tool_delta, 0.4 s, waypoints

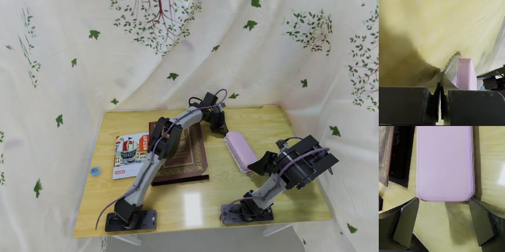R 267 860 366, -65 46 61, 70 67 24, 80. L 168 897 562, 76 65 -3, 63 -76 -16, 0. Camera 908, -2 83 56, 100 3 0

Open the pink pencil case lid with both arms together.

R503487496523503532500 L490504501499496500500
